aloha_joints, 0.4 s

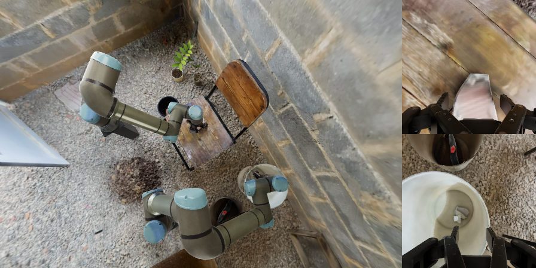R joints 68 -56 92 -126 -90 -33, 654 -508 462, -1 2 -100, -19 98 2, 50. L joints 42 -58 100 -133 -90 -84, 514 18 442, 0 0 -100, -61 80 0, 87. Camera 387 -241 1620, 10 16 -98, 84 -54 -1
[0.736, -1.007, 1.741, -2.319, -1.577, -1.473, 0.99, 1.182, -0.972, 1.598, -2.192, -1.563, -0.571, 0.57]

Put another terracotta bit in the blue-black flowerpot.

[0.736, -1.005, 1.744, -2.324, -1.577, -1.473, 0.63, 1.182, -0.972, 1.598, -2.192, -1.563, -0.571, 0.57]
